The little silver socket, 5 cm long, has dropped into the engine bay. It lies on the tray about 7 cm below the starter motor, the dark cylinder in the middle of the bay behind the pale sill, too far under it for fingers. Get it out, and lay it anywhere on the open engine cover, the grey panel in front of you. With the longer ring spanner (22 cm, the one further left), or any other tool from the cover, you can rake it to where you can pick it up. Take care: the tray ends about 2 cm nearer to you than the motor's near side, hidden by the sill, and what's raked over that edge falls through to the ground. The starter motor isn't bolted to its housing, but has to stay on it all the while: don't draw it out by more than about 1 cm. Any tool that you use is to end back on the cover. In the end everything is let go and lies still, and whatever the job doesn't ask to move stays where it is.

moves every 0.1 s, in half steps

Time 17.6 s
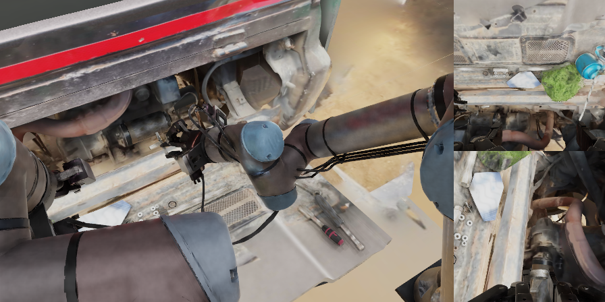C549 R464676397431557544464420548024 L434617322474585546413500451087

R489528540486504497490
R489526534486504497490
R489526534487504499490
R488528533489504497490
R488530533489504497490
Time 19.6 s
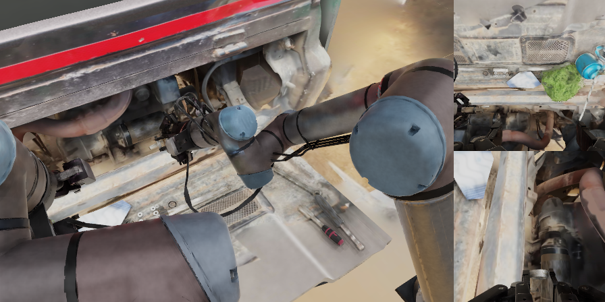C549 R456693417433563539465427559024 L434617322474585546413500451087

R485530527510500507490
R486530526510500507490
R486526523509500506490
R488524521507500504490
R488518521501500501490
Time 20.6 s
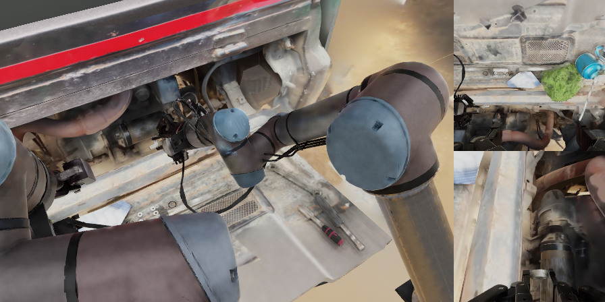C549 R453699423433562540465426557024 L434617322474585546413500451087

R499504501494500497490
R501500499
R503496494494500497490
R506490491493500496490
R507486490493500496490
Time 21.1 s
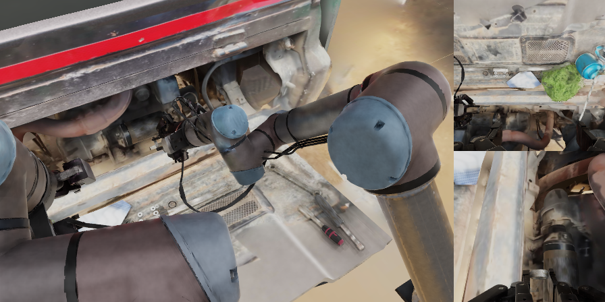C549 R453699423434565538464429560024 L434617322474585546413500451087

R507486487493500496490
R507486487493500496490
R507486487493502496490
R507486487491502494490
R507486487491502494490
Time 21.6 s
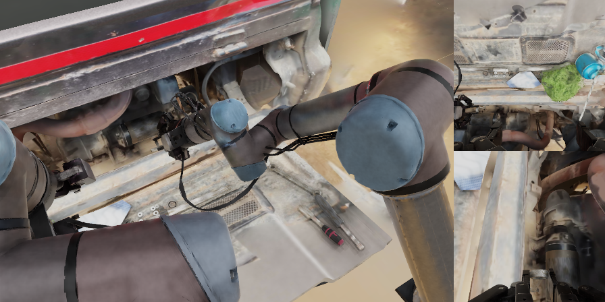C549 R454697421436568536462432563024 L434617322474585546413500451087

R508484486491500494490
R507486487491500494490
R505484486493500496490
R505484486493500496490
R505486489494500497490
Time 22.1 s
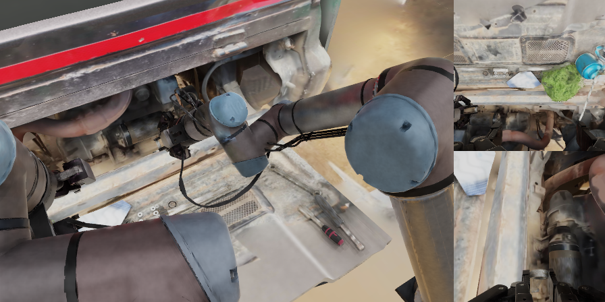C549 R455696420438571533460435565024 L434617322474585546413500451087

R504488490494500497490
R504486490501500501490
R504484490506500506490
R508472483509504508490
R512460476510506513490
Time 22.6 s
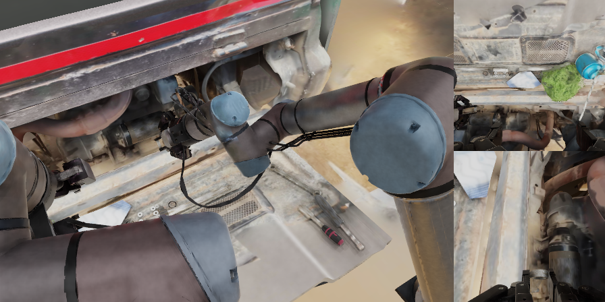C549 R456694418438571533461435565024 L434617322474585546413500451087

R529434447513508515490
R544412420514508517490
R556388401519502515490
R562370393524498512490
R548394416521496510490
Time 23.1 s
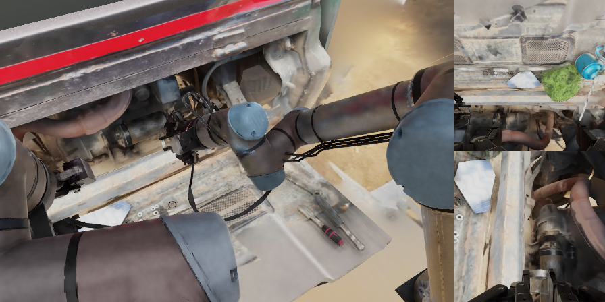C549 R462681407434563540467427560024 L434617322474585546413500451087

R548388416526492505490
R549384414528488499490
R540406433523490500490
R529432450517492500490
R518460470510496498490
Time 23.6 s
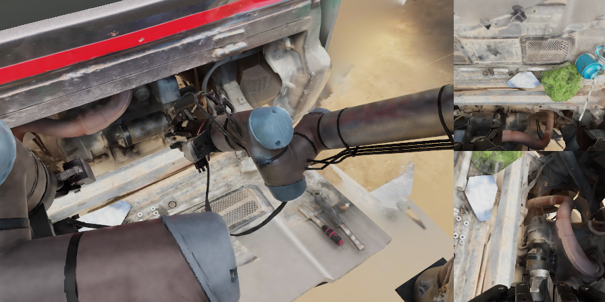C549 R468666396431557545466420550024 L434617322474585546413500451087

R510480484
R504488493
R501494496
R500496497
hold
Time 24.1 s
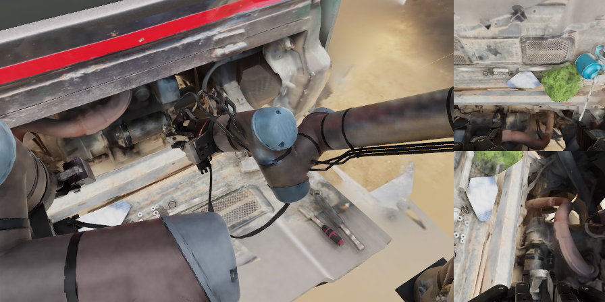C549 R469664395431557545465420548024 L434617322474585546413500451087

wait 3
R501506490501498499490
R505514457507492490490
R514528411519482477490
R529544358532470461490
R550558307546458447490
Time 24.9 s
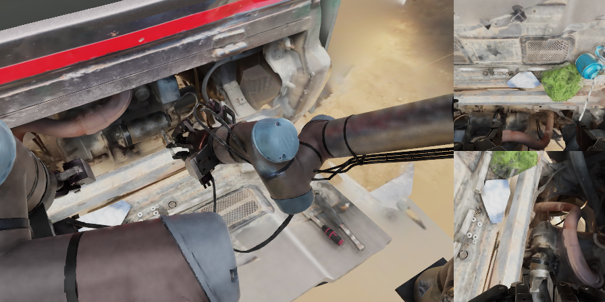C549 R471667386433560545455420540024 L434617322474585546413500451087

R578570267558446434490
R569556311547456445490
R595558297557448438490
R619560293564440434490
R652562279575430425490
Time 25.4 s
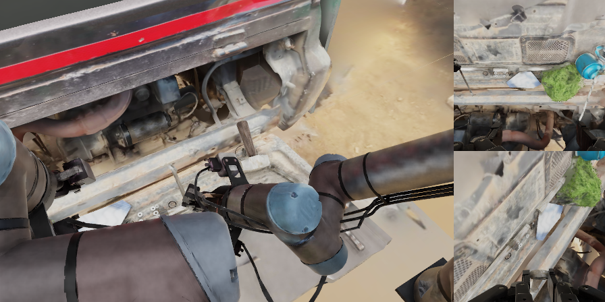C549 R483677354442567546425433502024 L434617322474585546413500451087

R627548328561442439490
R646544338567438437490
R654538354570438437490
R664532364574436435490
R665526381571436438490
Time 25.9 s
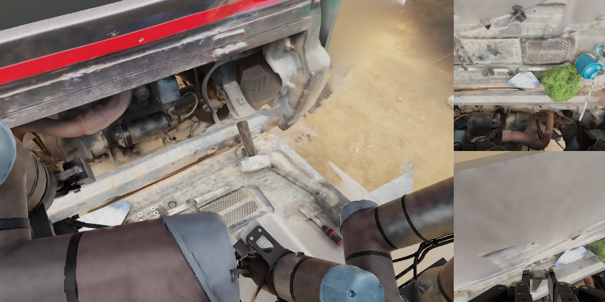C549 R505683328449568553415469457024 L434617322474585546413500451087

R645520407563444447490
R612512436547458460490
R574508460532472473490
R543504478520484486490
R521502490510492493490
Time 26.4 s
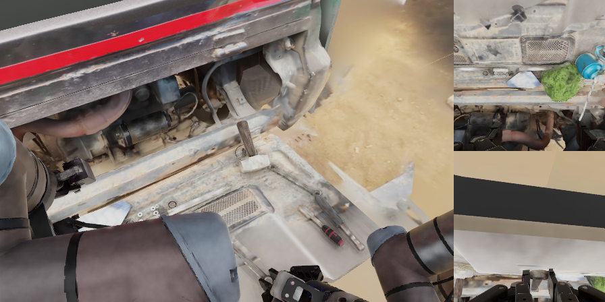C549 R521685319450565558423498436024 L434617322474585546413500451087

R510502496506496497490
R504500499
hold
hold
hold
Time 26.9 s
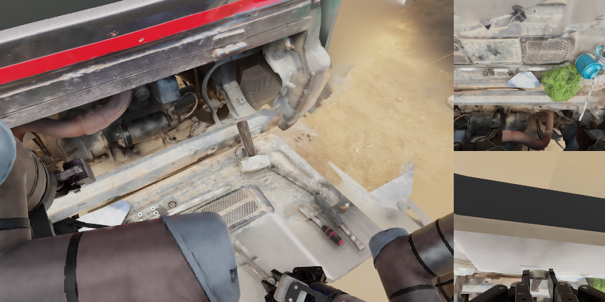C549 R522685318450564558424500435024 L434617322474585546413500451087

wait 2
R500506500
R501510499497500497490
R501512499
R501512499
R501512499
R503512497
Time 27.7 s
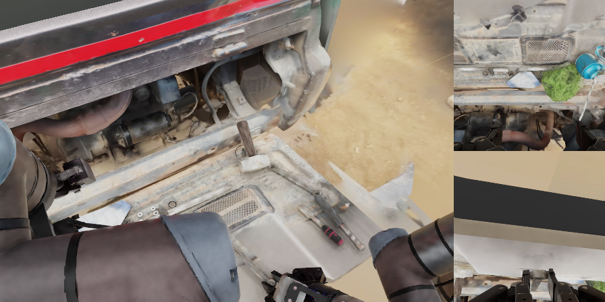C549 R522686318451565558424500435024 L434617322474585546413500451087

R503512497497500497490
R503510497
R501510499
R501510499
R501510499
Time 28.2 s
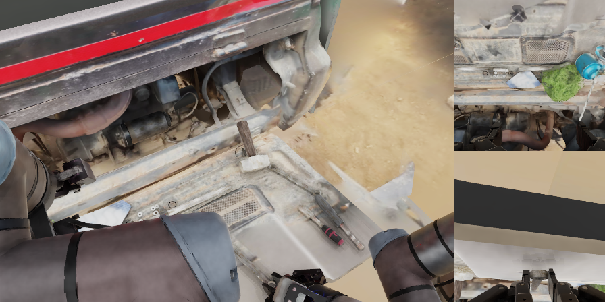C549 R522688318451566557424500435024 L434617322474585546413500451087

R501508499
R501508499499500499490
R501508499
R501508499
R501510499497500497490
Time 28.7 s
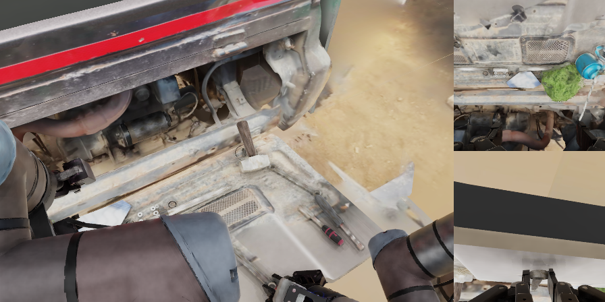C549 R522689317452567557424501435024 L434617322474585546413500451087

R501510499
R501510499
R501508499
R501506499
R501504499
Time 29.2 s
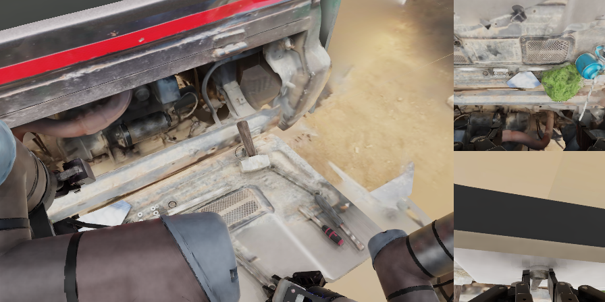C549 R522690317452567556424501435024 L434617322474585546413500451087

hold
hold
R500502500499500499540
R500500500499500499540
R500490500500500500540
R499476501499500501540
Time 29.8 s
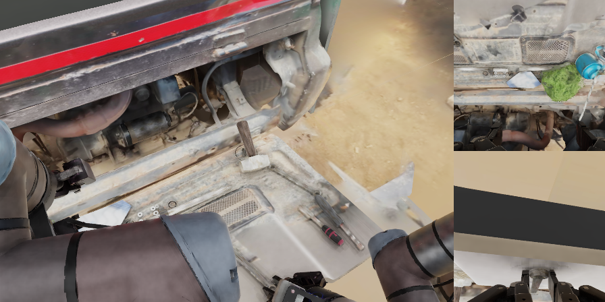C549 R523690317453568556424501435033 L434617322474585546413500451087

R500442497499500501540
R504412493499500501527
R504420493499500501513
R503438494
R501460496
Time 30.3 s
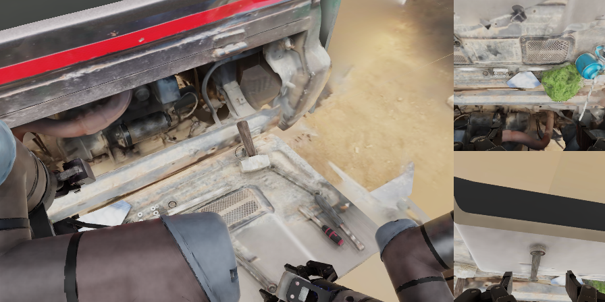C549 R523681316453568555424500435067 L434617322474585546413500451087

R500478497
R499486499
R499492499
R499494499
hold
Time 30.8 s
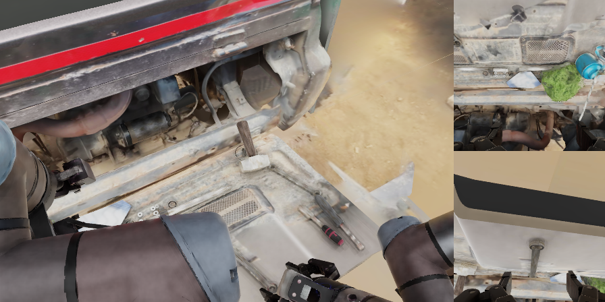C549 R523679316452568555424500435068 L434617322474585546413500451087

hold
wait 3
R486500509
R450498532500506497500
R397496573499510496500
R337496626497516494500
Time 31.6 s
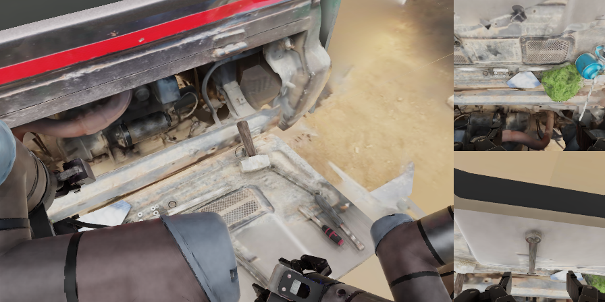C549 R518678319454568556423500436068 L434617322474585546413500451087

R287504692494522494500
R322506667494518494500
R306520724493520496500
R360518674496516496500
R346532738494518497500
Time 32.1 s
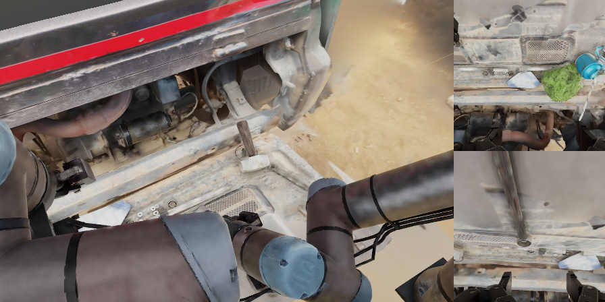C549 R490679346461571559417501444068 L434617322474585546413500451087

R389528687497514497500
R379544753496516499500
R413536697497512497500
R413552752496516499500
R438542693497512500500
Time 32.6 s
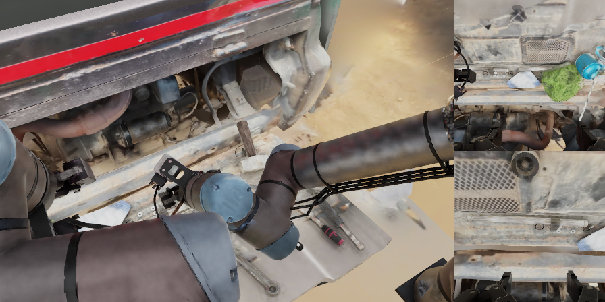C549 R474684375466572560413501450068 L434617322474585546413500451087

R445552730497514500500
R457556731497512500500
R470552704499510499500
R482540652499508499500
R492526595
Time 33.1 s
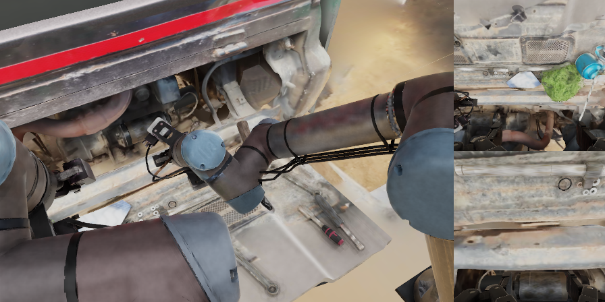C549 R467691409470573561410500456068 L434617322474585546413500451087

R497516552
R500510525
R500506511
R500504506
R500504503
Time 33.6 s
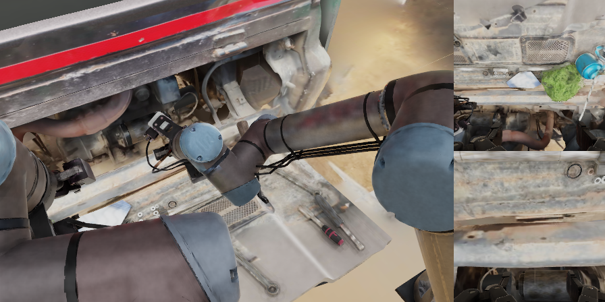C549 R467693414471573562410500457068 L434617322474585546413500451087

hold
hold
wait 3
R494500509
R489500517
R482502527
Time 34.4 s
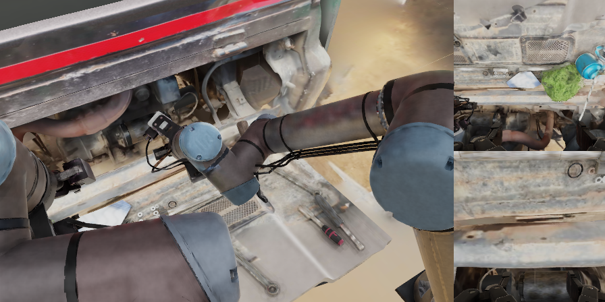C549 R466693414471573561410500457068 L434617322474585546413500451087

R479504536
R475506540
R474508541
R474508541
R479506536
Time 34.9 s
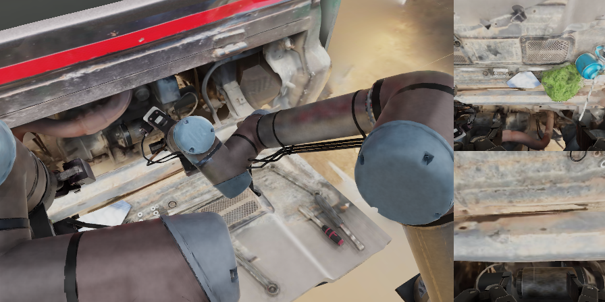C549 R463694420471573561410500457068 L434617322474585546413500451087

R481512534
R481516534
R481522534499498499500
R479524536
R479526536
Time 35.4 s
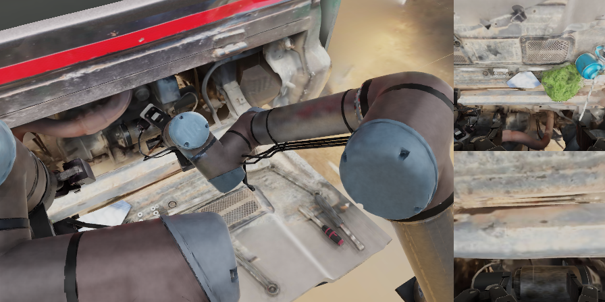C549 R460696425471574561410500457068 L434617322474585546413500451087

R479526536
R481530531496500499500
R482532530493500499500
R484536529491500497500
R484538529491500497500
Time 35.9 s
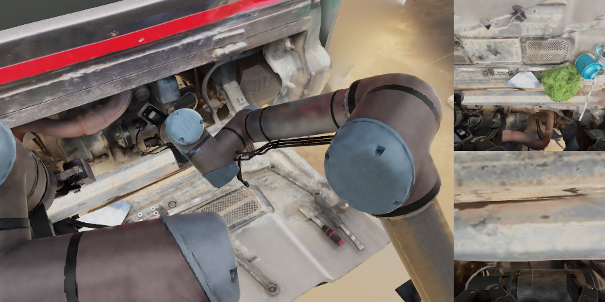C549 R457701430471575559410500456068 L434617322474585546413500451087

R485538527491500497500
R483540526490500496500
R488530521493500496500
R489532520491500494500
R489532520490502496500
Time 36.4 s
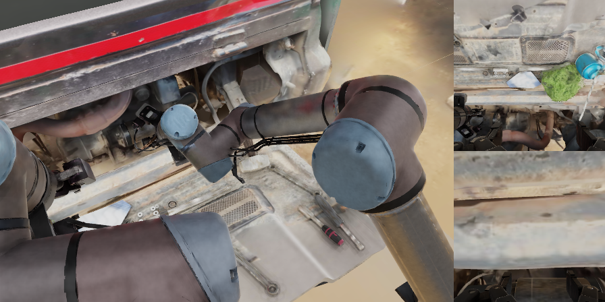C549 R455706433473578556410500456068 L434617322474585546413500451087

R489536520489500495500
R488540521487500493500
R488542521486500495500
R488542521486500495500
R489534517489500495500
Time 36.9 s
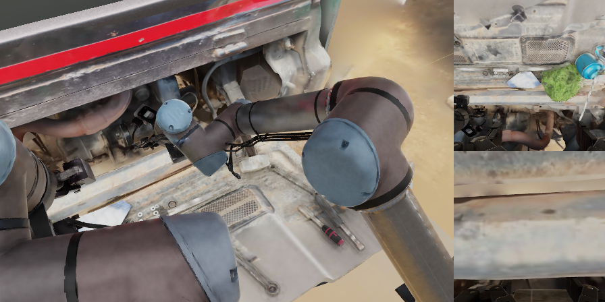C549 R453713436475583550410500456068 L434617322474585546413500451087

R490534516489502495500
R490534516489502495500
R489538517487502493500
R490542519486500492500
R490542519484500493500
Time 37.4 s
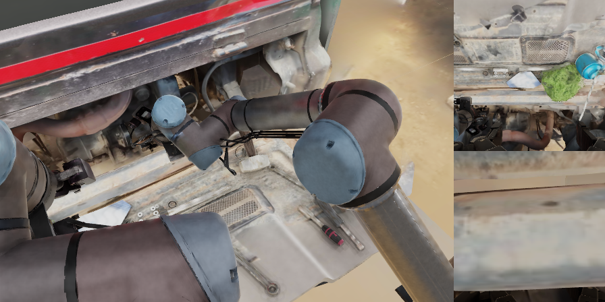C549 R452718439479587545410500456068 L434617322474585546413500451087

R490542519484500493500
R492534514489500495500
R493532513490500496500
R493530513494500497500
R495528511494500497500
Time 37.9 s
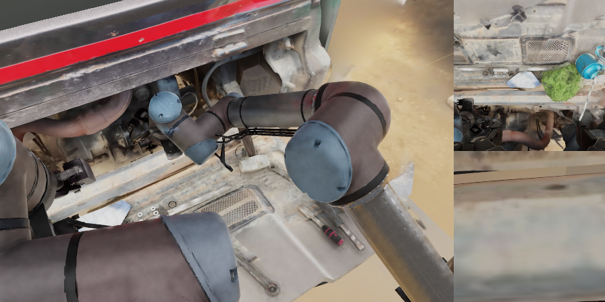C549 R450723441481590539410500456068 L434617322474585546413500451087

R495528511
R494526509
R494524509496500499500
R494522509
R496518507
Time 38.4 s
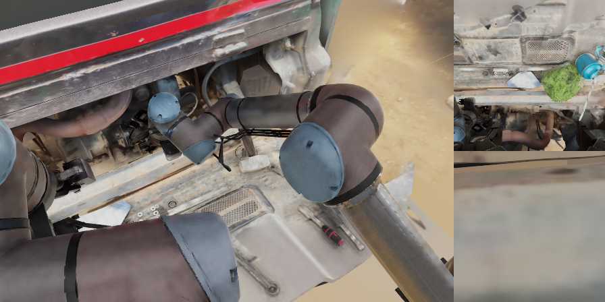C549 R450728442482591537410500456068 L434617322474585546413500451087

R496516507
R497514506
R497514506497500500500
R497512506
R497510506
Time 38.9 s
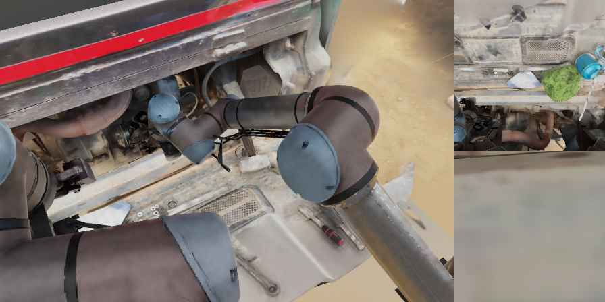C549 R449730443482591536410500456068 L434617322474585546413500451087

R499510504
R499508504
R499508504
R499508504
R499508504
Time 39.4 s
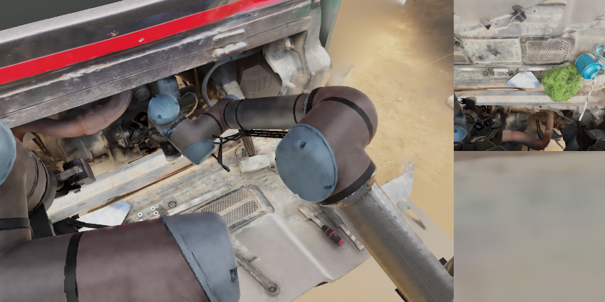C549 R449731443482592536410499456068 L434617322474585546413500451087

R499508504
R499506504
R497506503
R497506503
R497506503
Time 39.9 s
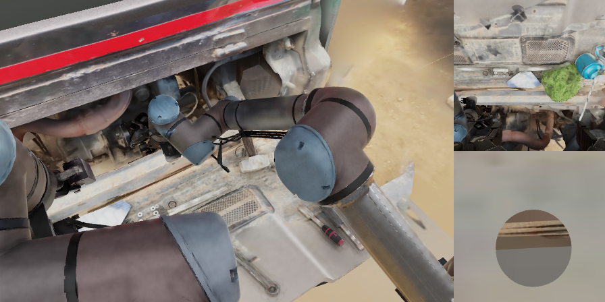C549 R449732443482592536410499456068 L434617322474585546413500451087

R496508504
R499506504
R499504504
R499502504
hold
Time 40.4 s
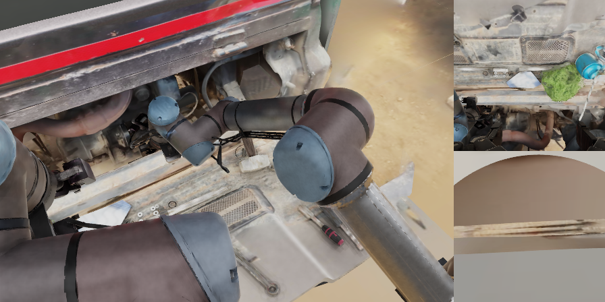C549 R449733444482592536410499456068 L434617322474585546413500451087

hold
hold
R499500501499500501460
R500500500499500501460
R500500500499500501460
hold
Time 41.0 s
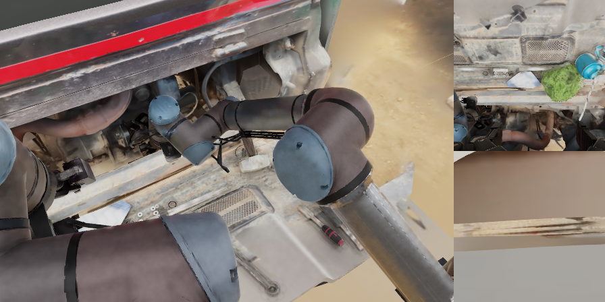C549 R448733444482592535410499456054 L434617322474585546413500451087

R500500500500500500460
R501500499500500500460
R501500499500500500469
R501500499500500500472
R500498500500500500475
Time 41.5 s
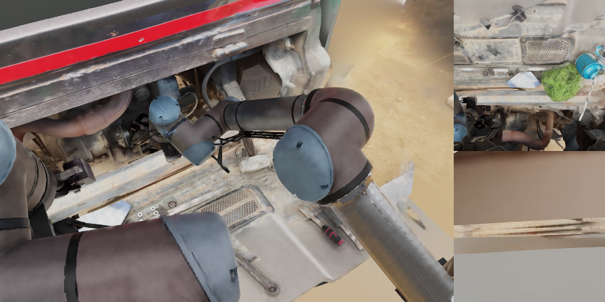C549 R449734444481592535410499456010 L434617322474585546413500451087

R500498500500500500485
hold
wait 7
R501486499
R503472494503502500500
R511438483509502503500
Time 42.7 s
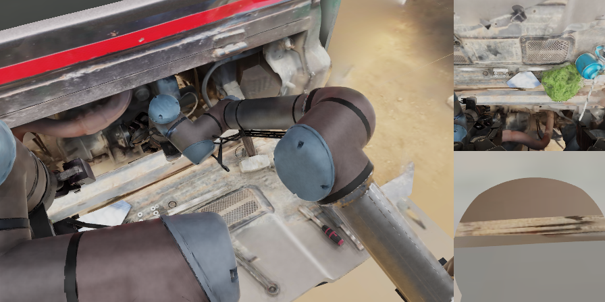C549 R449732444481592535410499456000 L434617322474585546413500451087

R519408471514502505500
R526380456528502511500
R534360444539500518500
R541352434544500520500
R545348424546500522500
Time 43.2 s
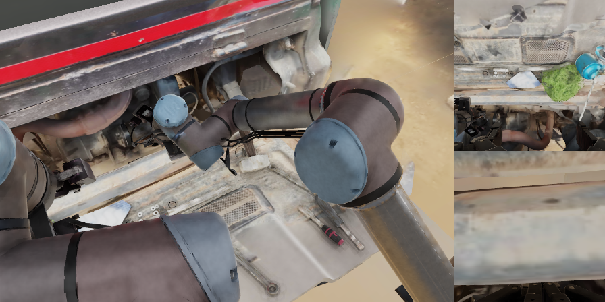C549 R452716439477586546410499457000 L434617322474585546413500451087

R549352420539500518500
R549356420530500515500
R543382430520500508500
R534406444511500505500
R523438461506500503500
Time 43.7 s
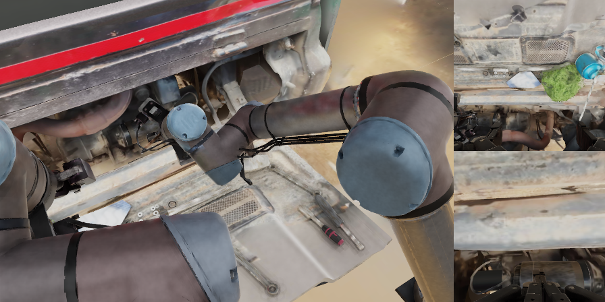C549 R459694427471574560410499457000 L434617322474585546413500451087

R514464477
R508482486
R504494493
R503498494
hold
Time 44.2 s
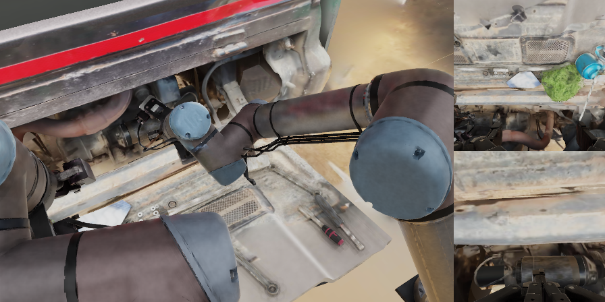C549 R460690425470574561410499457000 L434617322474585546413500451087

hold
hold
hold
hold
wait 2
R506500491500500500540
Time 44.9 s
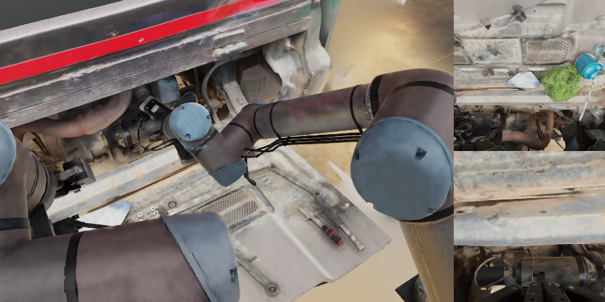C549 R460690425470574561410499457000 L434617322474585546413500451087

R511500483500500500540
R512498479501500501540
R515496476501500501540
R515496473501500501540
R516496471500500500540
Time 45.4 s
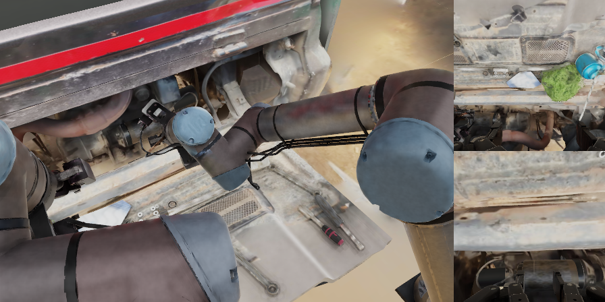C549 R462691422470574561410499457039 L434617322474585546413500451087

R515496473500500500531
R515496473500500500528
R514496477500500500525
R512496479500500500515
R512496481
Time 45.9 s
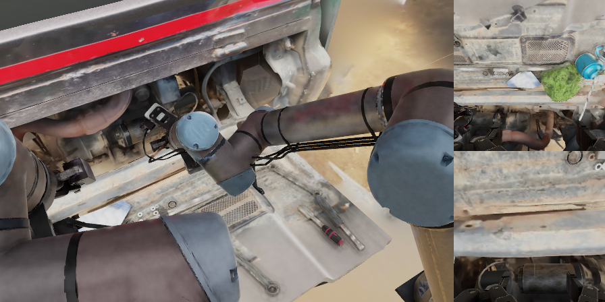C549 R465690418470574561410499457068 L434617322474585546413500451087

R511496483
R510496484
R508498486
R507498487
R505498489
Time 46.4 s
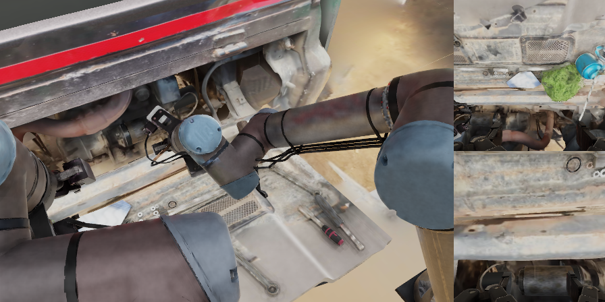C549 R466690416471574561410500457068 L434617322474585546413500451087

R504498490
R506498491
R504496493
R504496493
R504496493
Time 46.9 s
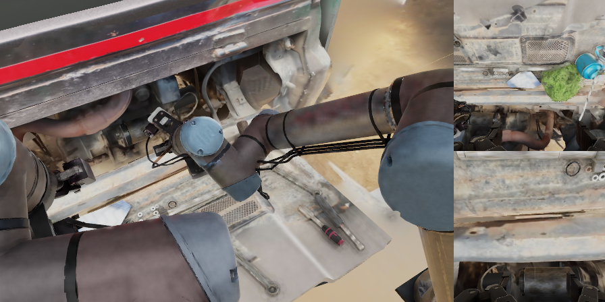C549 R467690414471574561410500457068 L434617322474585546413500451087

R504498493
R504498493
R504498493
R504498493
R504498493
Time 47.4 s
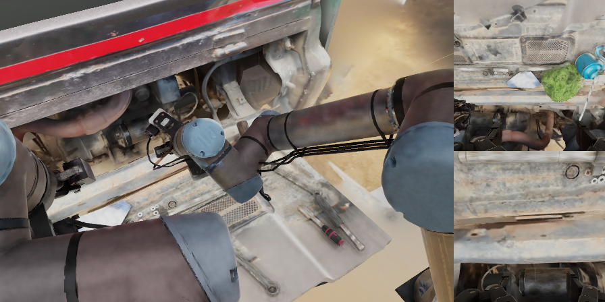C549 R468690413471574561410500457068 L434617322474585546413500451087

R504498493
R503498494
R501498496
R500498497
R501498499
